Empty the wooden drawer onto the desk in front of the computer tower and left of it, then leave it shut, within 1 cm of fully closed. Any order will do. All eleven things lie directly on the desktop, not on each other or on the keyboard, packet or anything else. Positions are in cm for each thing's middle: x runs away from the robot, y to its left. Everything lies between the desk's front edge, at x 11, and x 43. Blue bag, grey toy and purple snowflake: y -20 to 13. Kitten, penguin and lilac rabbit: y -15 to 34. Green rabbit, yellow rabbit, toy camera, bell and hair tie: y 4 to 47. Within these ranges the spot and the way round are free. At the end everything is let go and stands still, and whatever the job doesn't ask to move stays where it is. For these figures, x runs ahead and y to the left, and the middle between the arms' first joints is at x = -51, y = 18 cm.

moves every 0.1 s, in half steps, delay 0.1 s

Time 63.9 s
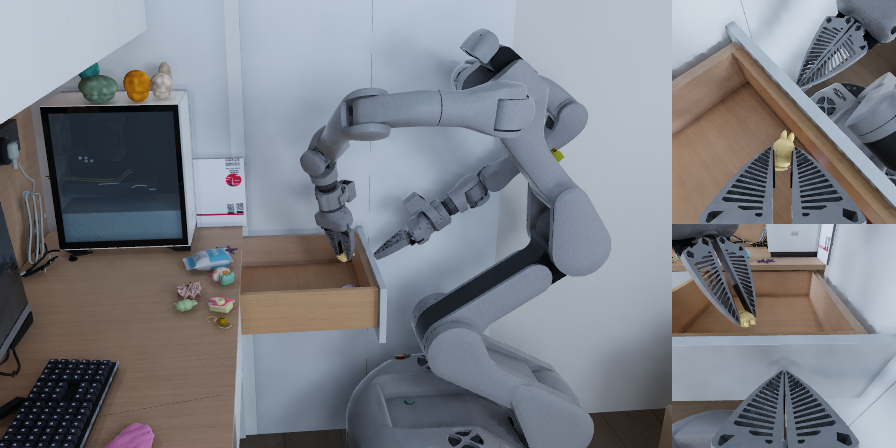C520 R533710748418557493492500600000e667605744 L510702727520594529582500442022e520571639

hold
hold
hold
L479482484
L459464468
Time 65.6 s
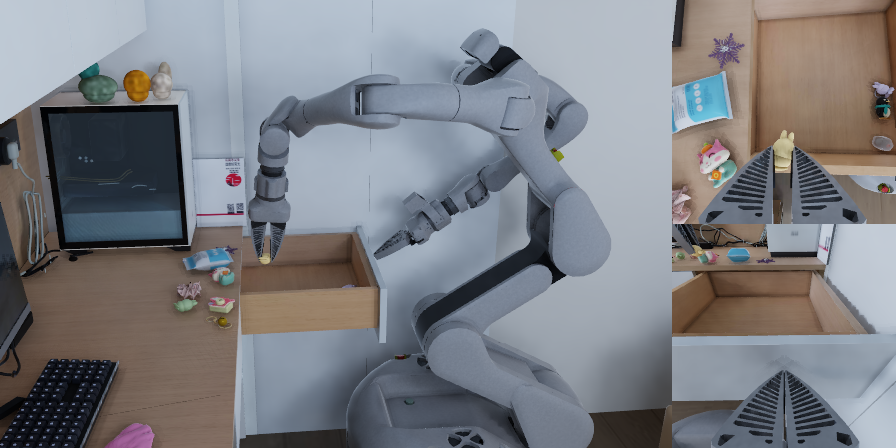C520 R533710748418557493492500600000e667605744 L453681673485598515597512519022e525560615

L421488382501446514490e512532443
L425494378503448514490e514538443
L436508371503450512490
L438506375505452513490
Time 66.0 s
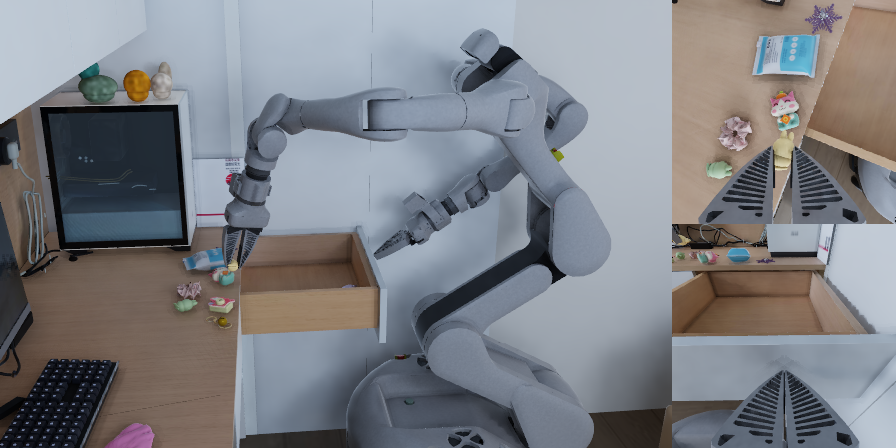C520 R533710748418557493492500600000e667605744 L437678650469595509582522553022e527565605

L440510374507456513490
L442518370509460513490
L449528383507470511490
L456534395505478509490
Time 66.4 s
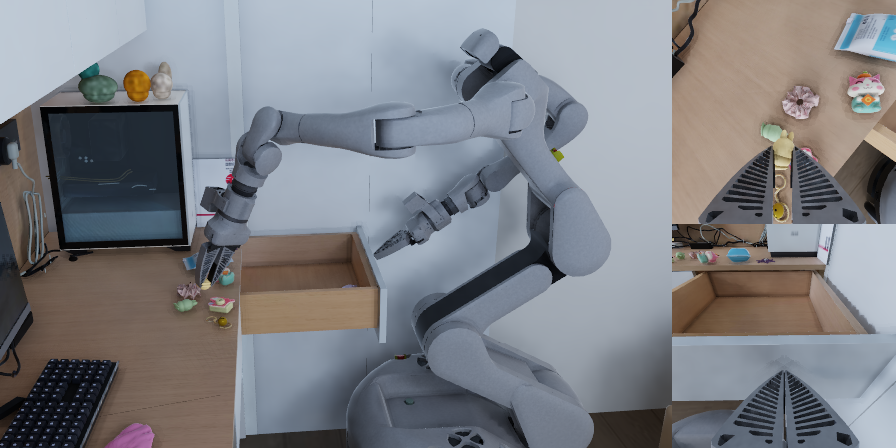C520 R533710748418557493492500600000e667605744 L424680625459591504563525574022e530571598

L465540422504488504490
L475546443
L485538472
L491526493
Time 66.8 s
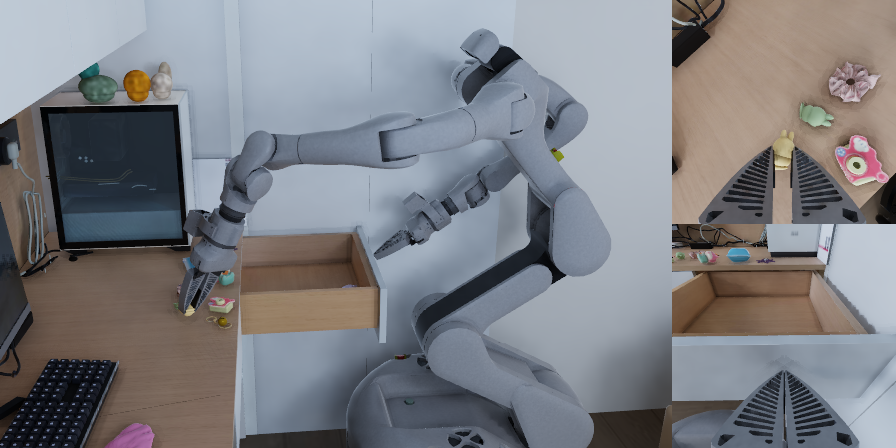C520 R533710748418557493492500600000e667605744 L419688612457590502558525578022e530575597

L496516504500502502524
L498510504500502502524
L498504504500502500521
L498500500500500500505
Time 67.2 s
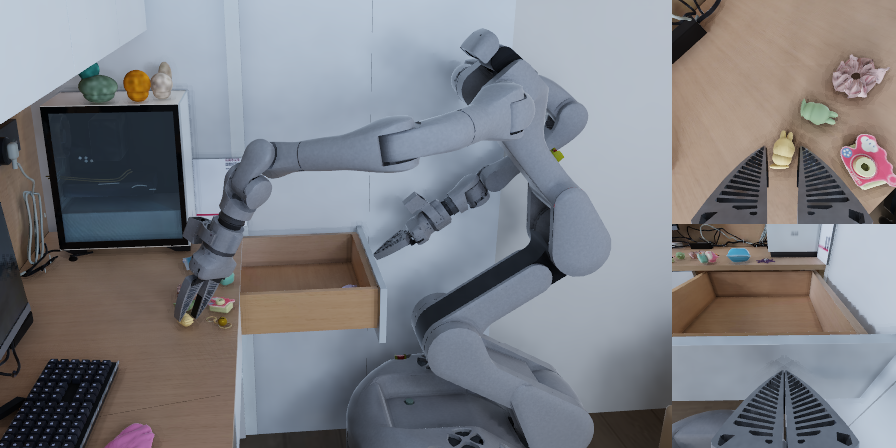C520 R533710748418557493492500600000e667605744 L419690613457590503558525577041e530576598

L496498502
L496498504
L496496504
L498496504
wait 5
